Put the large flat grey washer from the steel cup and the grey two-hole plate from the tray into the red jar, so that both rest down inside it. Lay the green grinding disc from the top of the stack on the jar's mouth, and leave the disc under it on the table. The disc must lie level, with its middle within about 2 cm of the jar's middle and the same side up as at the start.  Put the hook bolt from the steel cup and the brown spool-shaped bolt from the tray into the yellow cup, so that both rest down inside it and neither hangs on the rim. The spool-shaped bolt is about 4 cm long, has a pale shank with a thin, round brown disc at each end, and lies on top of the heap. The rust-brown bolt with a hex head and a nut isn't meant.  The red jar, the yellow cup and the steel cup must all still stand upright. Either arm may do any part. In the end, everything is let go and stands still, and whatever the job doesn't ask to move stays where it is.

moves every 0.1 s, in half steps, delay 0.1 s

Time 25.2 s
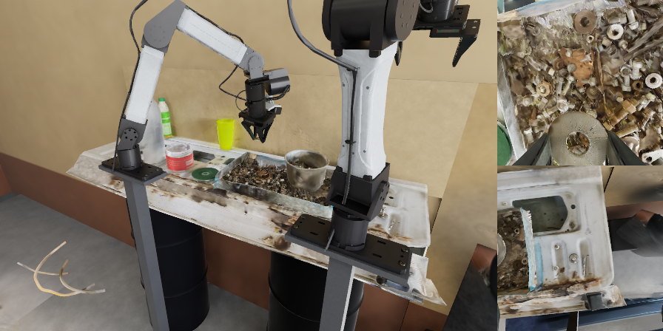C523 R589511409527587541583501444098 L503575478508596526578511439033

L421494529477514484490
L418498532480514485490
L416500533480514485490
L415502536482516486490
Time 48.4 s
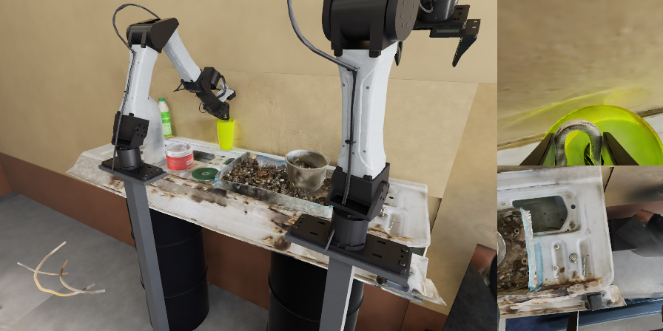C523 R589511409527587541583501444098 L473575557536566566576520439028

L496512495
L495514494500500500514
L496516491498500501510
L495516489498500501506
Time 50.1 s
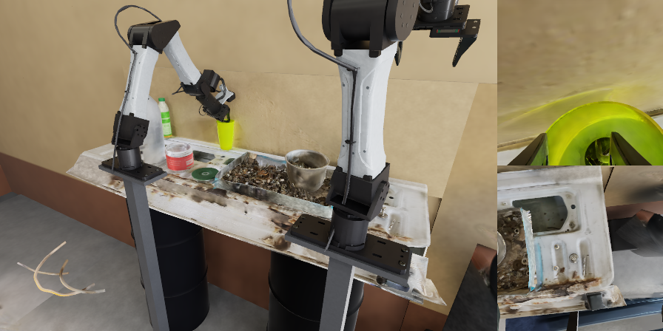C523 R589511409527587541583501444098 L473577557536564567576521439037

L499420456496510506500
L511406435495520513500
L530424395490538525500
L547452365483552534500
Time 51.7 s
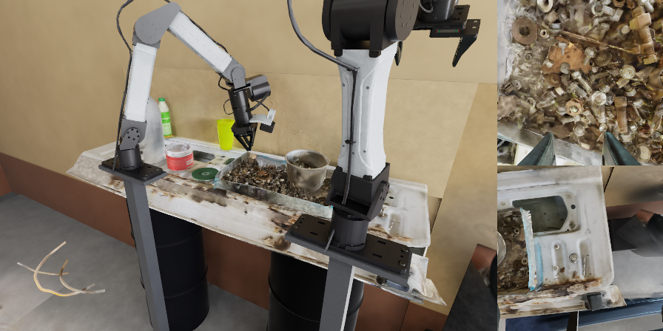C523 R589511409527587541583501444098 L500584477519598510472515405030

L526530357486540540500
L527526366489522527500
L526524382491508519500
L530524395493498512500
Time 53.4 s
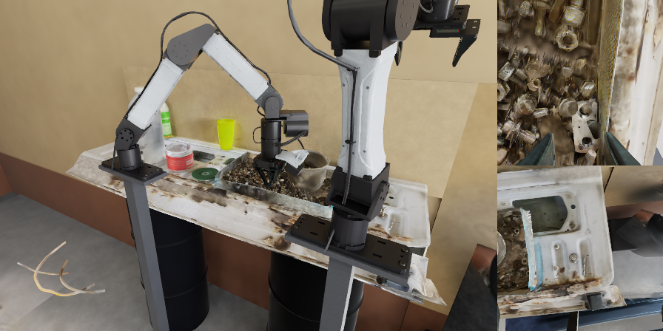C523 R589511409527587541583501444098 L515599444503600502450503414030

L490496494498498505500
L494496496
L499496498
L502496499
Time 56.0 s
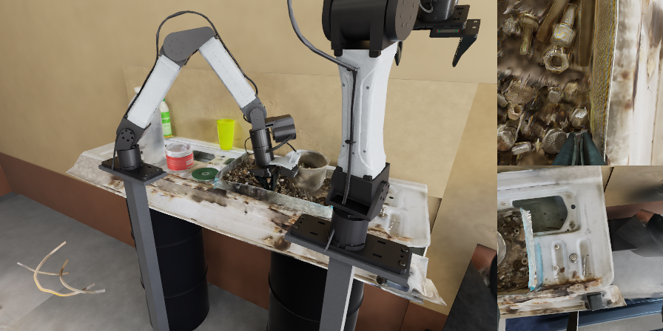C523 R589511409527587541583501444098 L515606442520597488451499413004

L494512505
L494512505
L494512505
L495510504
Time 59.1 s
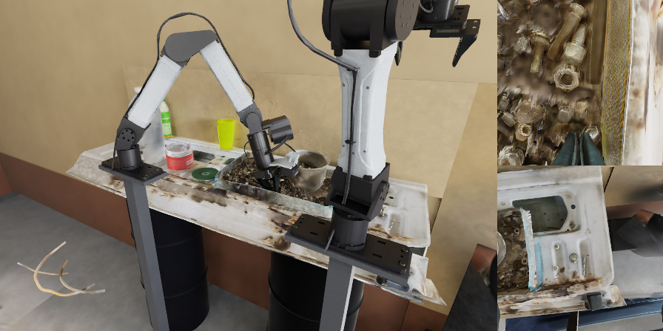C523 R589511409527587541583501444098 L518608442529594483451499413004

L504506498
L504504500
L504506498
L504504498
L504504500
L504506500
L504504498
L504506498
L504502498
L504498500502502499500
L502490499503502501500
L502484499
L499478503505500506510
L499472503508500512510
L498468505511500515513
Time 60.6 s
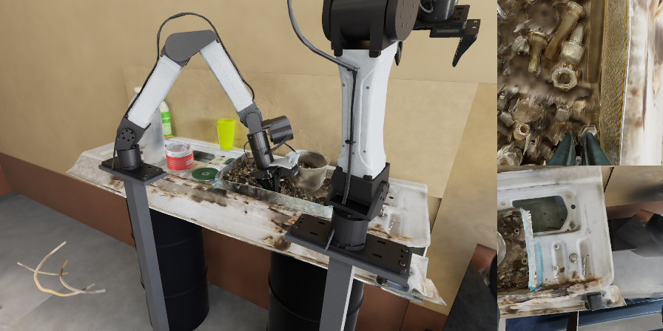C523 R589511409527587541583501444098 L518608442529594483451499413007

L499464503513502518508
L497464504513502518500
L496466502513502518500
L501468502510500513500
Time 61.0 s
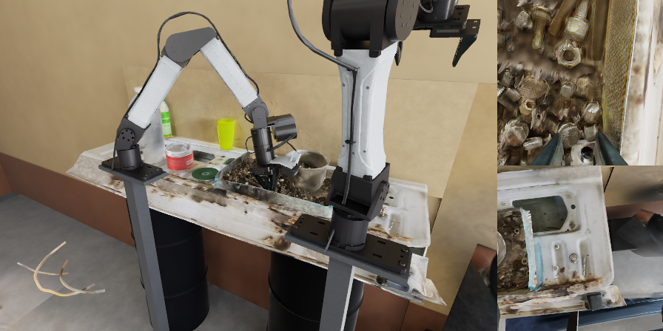C523 R589511409527587541583501444098 L515606444519597488451499413020

L508470498508500507500
L515470495
L523470492
L527472492501502493500
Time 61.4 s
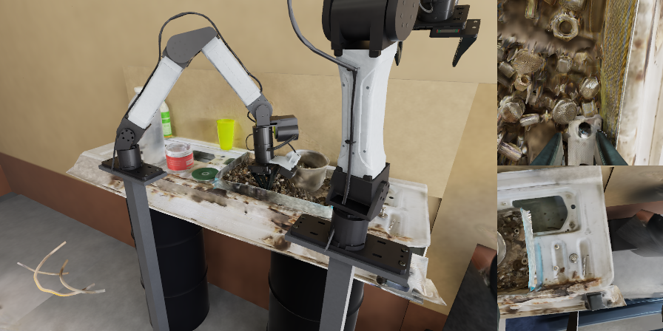C523 R589511409527587541583501444098 L512605445509599493451498413020

L531472490500502491500
L532472489500502491500
L529476491500502491500
L520482495501500493500
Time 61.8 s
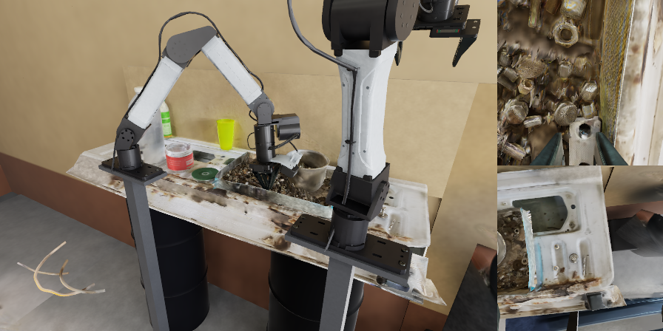C523 R589511409527587541583501444098 L514604445510599493450499413020

L508488498
L505490502
L505490502
L504490500
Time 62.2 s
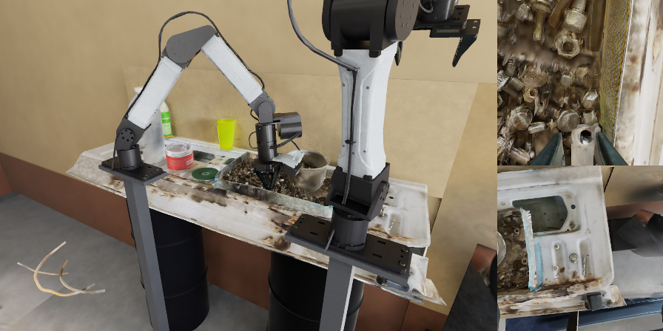C523 R589511409527587541583501444098 L515603444511599493451500413020

L504492500
L504492500
L504492500
L504492500
L504492500
L504494500
hold
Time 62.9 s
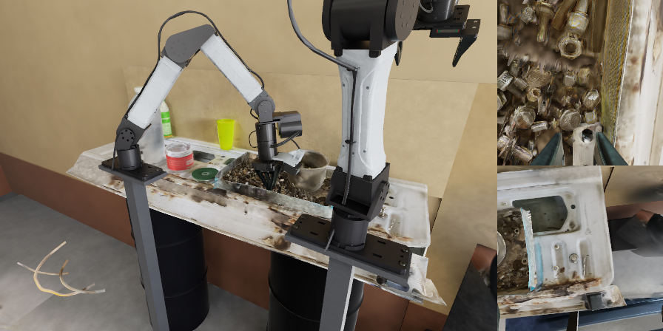C523 R589511409527587541583501444098 L515602444512599494451500413020

hold
hold
L498502501500498500494
L496504500500498500494
L491508500501496502489
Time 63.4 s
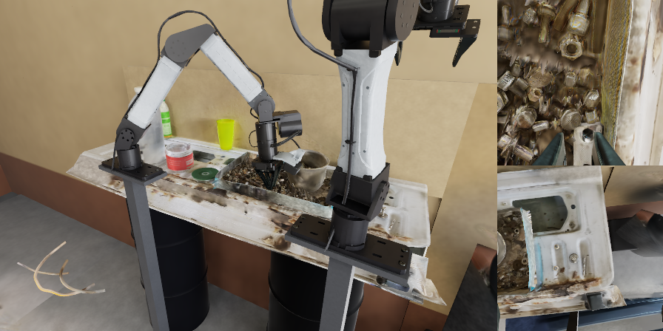C523 R589511409527587541583501444098 L515602444512599494451500413018

L485512501501494502491
L480516500502492504493
L478520499500492504500
L484520499501494502500
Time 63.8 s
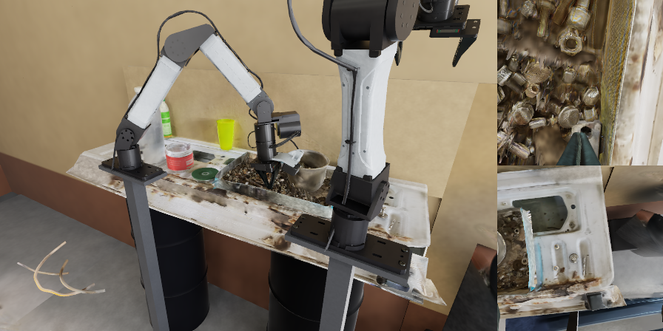C523 R589511409527587541583501444098 L514603444512599494453501412000

L487520500
L487520501
L490520502
L492518502
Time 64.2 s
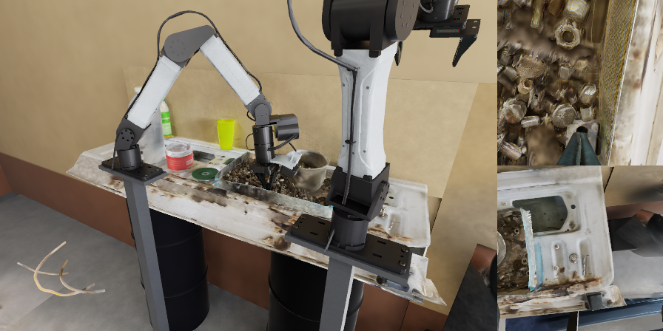C523 R589511409527587541583501444098 L513604444512599495455501411000

L490518502
L489518501
L487518501
L486518502
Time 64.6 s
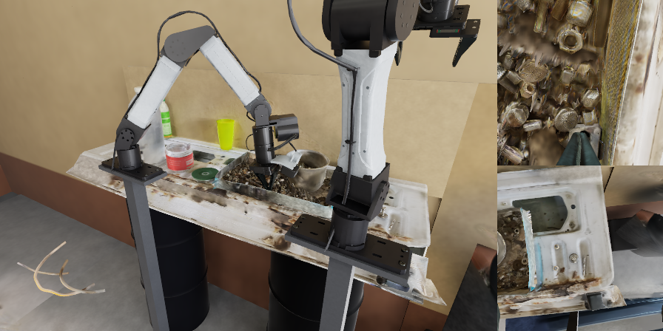C523 R589511409527587541583501444098 L514605444513599495455502411000

L485518501501498506500
L486516502501498506500
L492512502
L491512500
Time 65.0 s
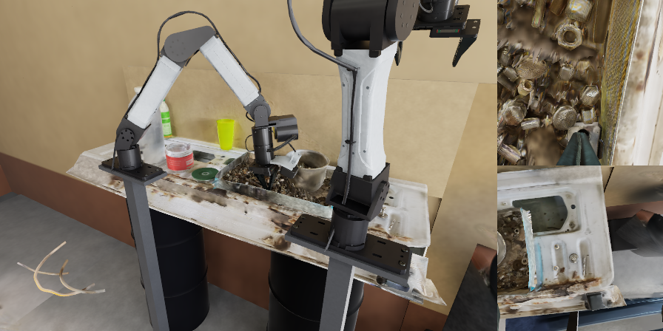C523 R589511409527587541583501444098 L513605444513599495455502411000

L491512500
L491512500
L493510499
L494508501
L496506500
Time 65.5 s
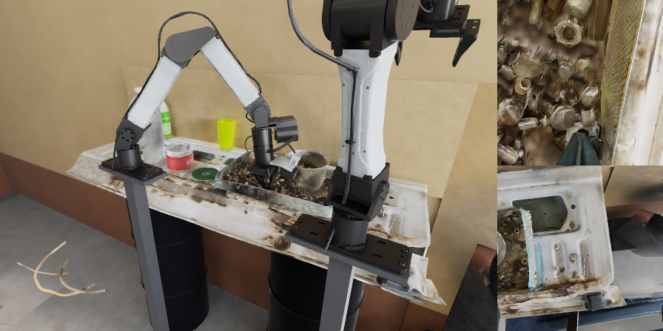C523 R589511409527587541583501444098 L513606445512599496456501410000

L496506500
L496506500
L496506500
L496504500
L496504500
L496504500
L496504500
L496504500
L497504499
L497504499
L497504499
L497504499
L497504499
L497504499
L497504499
L497506499
L499506498
L502508499
L504510498
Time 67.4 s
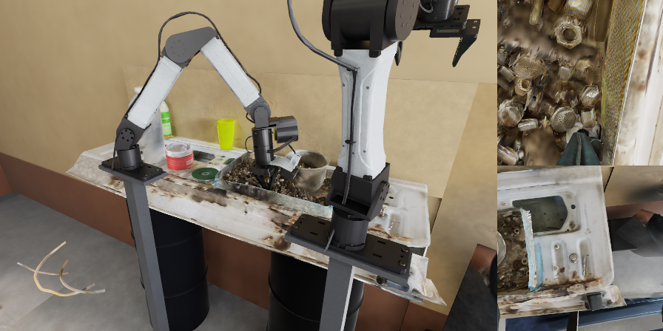C523 R589511409527587541583501444098 L513606444512599495456501410000

L504510498
L504510498
L504510500
L506510499
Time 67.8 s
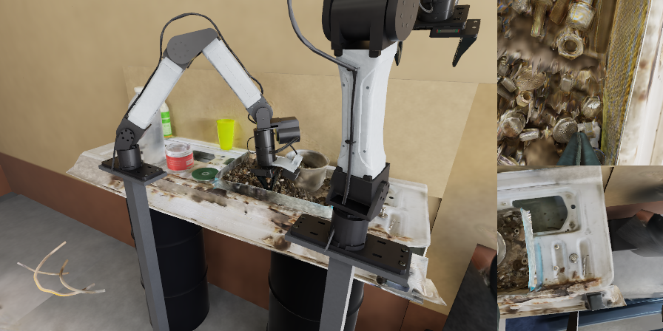C523 R589511409527587541583501444098 L514607444512599495455501410000

L506510499
L505510497
L504510498
L505510497
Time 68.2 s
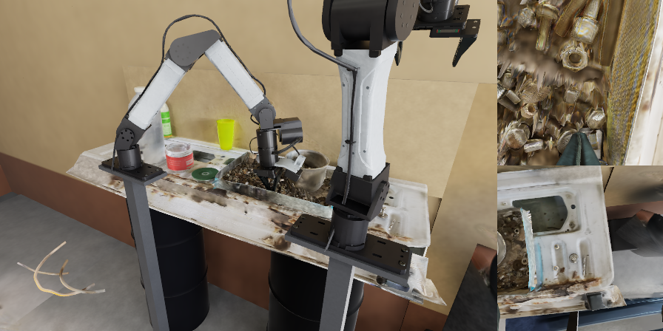C523 R589511409527587541583501444098 L516607444512599495456501410000

L505510497
L504510498
L499508498
L497508499
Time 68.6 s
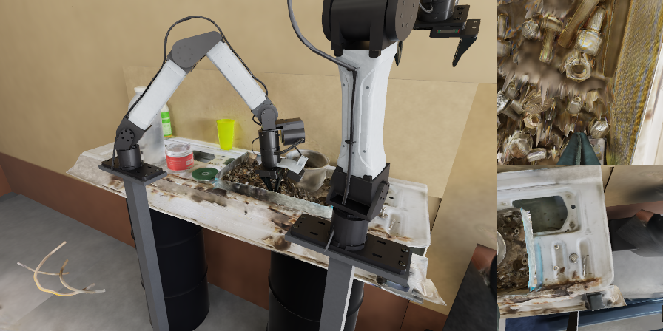C523 R589511409527587541583501444098 L517607444512599495456501410000

L497508499
L496508500
L497508499
L496506500
L496506500
L496508500
L497506499
L497506499
L497508499
L497506499
L497506499
L497506499497500499500
L497504499496502497500
L496500500495502494500
L495498498495502489500
L496494495491504486500
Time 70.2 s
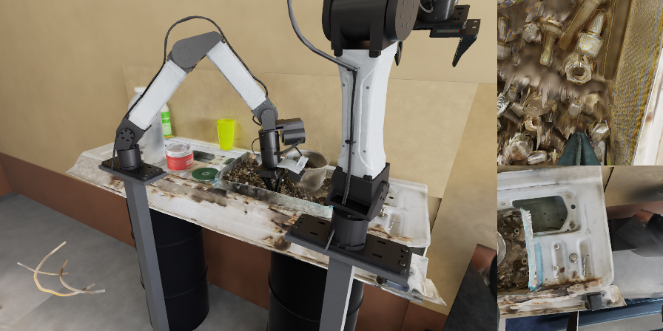C523 R589511409527587541583501444098 L518607443513599495455501410000

L496492495491504486500
L496488495489504485500
L494486496491506485500
L491484495492506488500
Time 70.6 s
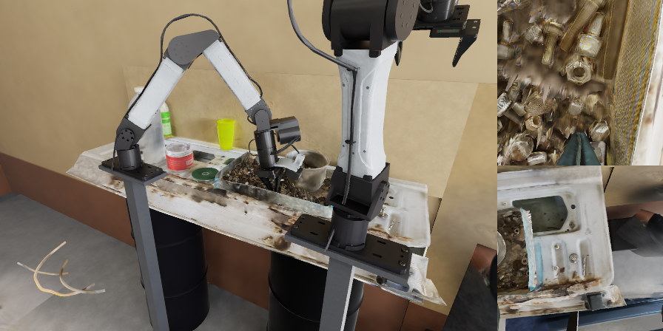C523 R589511409527587541583501444098 L518607443520598492455502410000

L487484495495506494500
L480484496496504497500
L476484496
L471486496
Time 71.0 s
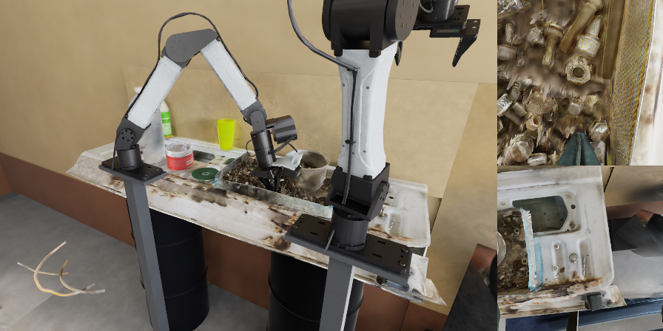C523 R589511409527587541583501444098 L518607443525596491455503411000

L472488498
L475492499495504504500
L475496499495502504500
L475496499496502506500
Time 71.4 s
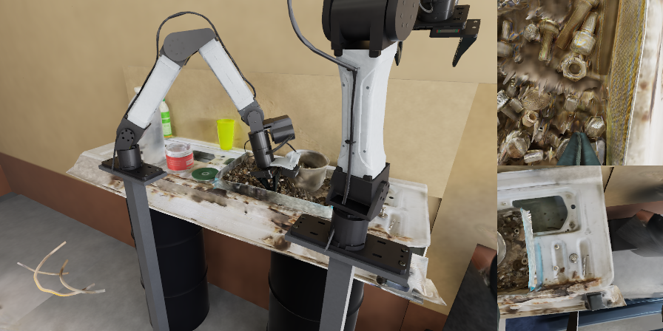C523 R589511409527587541583501444098 L517607443526596490455503411000

L475498499498502505500
L475498499498502505500
L475498499498502505500
L475496499498502505500
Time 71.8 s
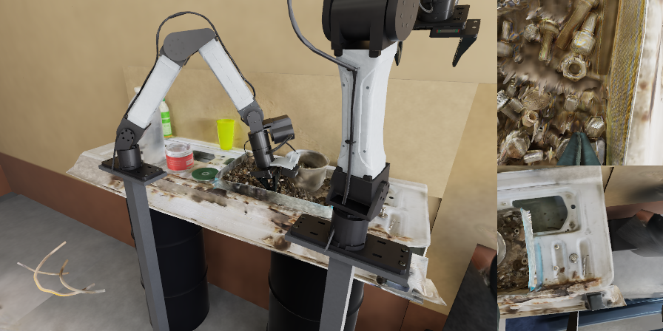C523 R589511409527587541583501444098 L517607443527596490455503411000

L475496499498502505500
L475498499498502505500
L475498499499502507500
L475498499497502508500
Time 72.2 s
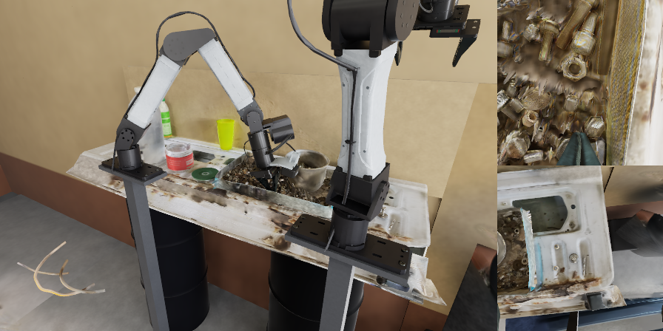C523 R589511409527587541583501444098 L517607443527596490455503411000

L475498499497502508500
L475498499497502508500
L475496499499502507500
L475496499499502507500
L475498499497502508500
L475498499497502508500
L488500499499502503500
L502502499500500500500
L504496498
L504490498499500498500
L506480499498500496500
L508470498497500495500
L509460496497500495500
L509452496498502492500
L503446496501504497500
L497442499504508503500
L493440499505510506508
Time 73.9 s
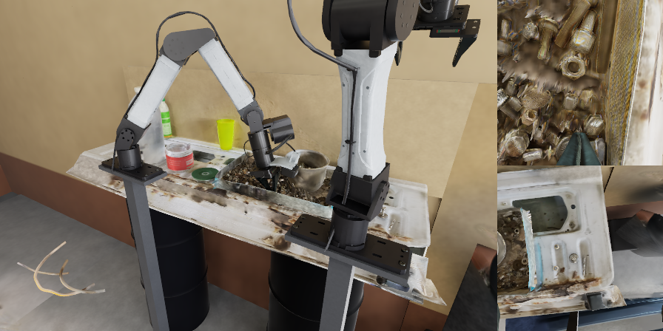C523 R589511409527587541583501444098 L516607443525596490455502411000

L491440500508512507508
L488444499510514506521
L491446495511516506516
L485448487508516507524
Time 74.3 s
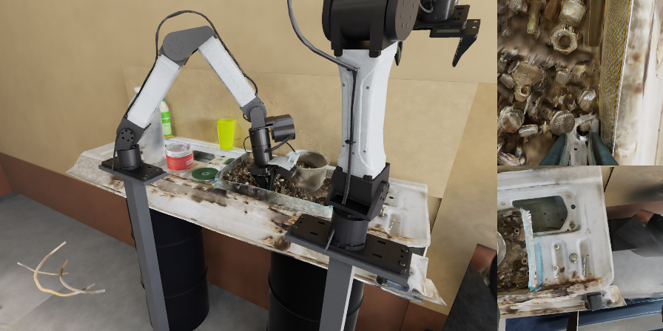C523 R589511409527587541583501444098 L513606445517598493452503413017

L476452478505518511516
L467458471502518514524
L455462461499518521517
L446466455497518526517
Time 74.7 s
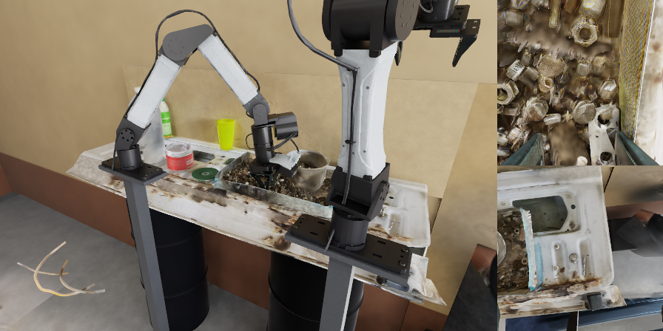C523 R589511409527587541583501444098 L514604448516599502448510415047

L435470447494520529509
L432476444490518531505
L428480441486516531500
L428482441483516530500
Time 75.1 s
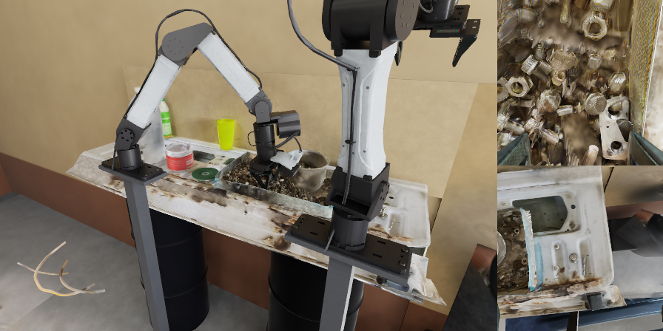C523 R589511409527587541583501444098 L515602449514599509446515417059

L430484440482514528500
L430486440481514529500
L430486440481514529500
L430486440480514527500
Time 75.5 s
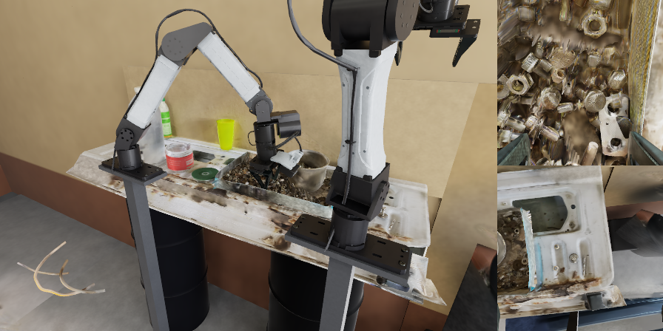C523 R589511409527587541583501444098 L514601449513599510445516418059

L431486442480514527500
L432488439480514527500
L430488440480514527500
L432486439480514527500
L432486439480514527500
L431488442480514527500
L432488441480514527500
L431488442480514527500
L500500500500500500500
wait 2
L498494492
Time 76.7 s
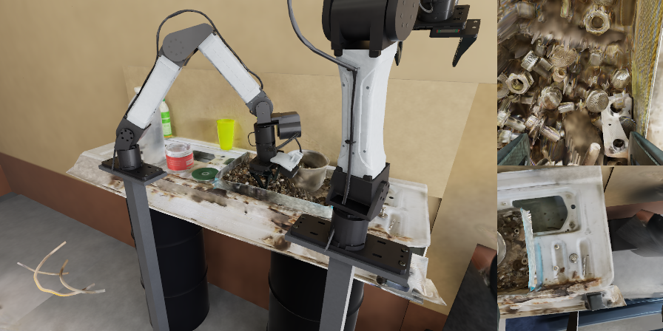C523 R589511409527587541583501444098 L514602449512599511445516418060

L499488489
L499488489
L502484490495502498495
L504478489494502496495
L509470491495502494500
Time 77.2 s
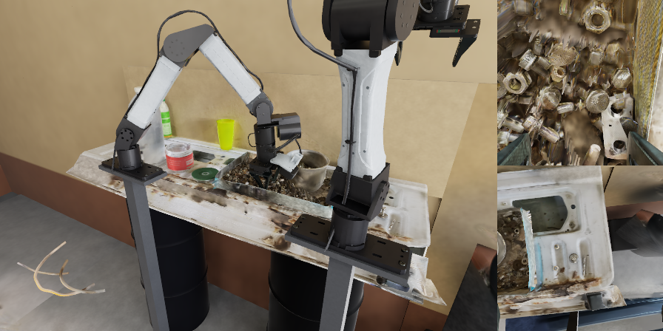C523 R589511409527587541583501444098 L514603449512599511445516418057

L514460493496502491500
L518450491495502489500
L523442492493502486500
L525442493495502485500
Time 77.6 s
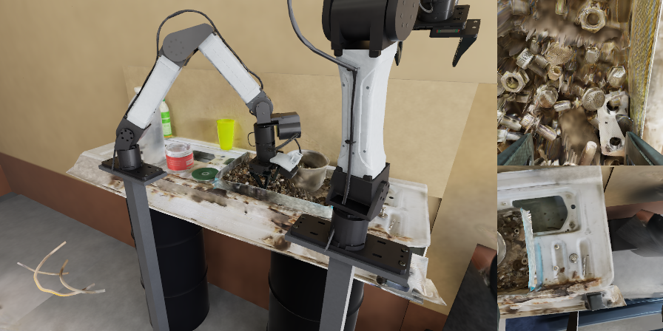C523 R589511409527587541583501444098 L513602449511599510445515418055

L529444495495502485500
L529452500497500484500
L532456503500500482500
L537456507502500481500
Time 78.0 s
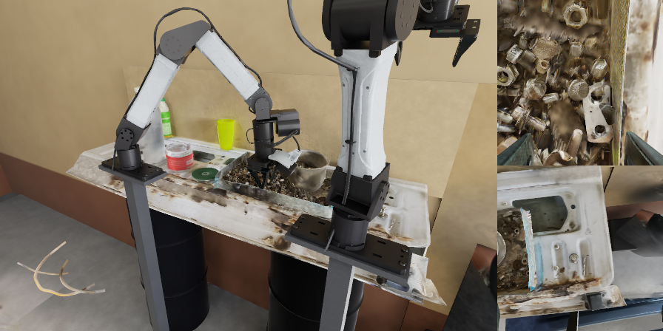C523 R589511409527587541583501444098 L512600447510599507445511417055

L537456507502500481500
L535458508502500481500
L537458509504500480500
L535462508503500483500
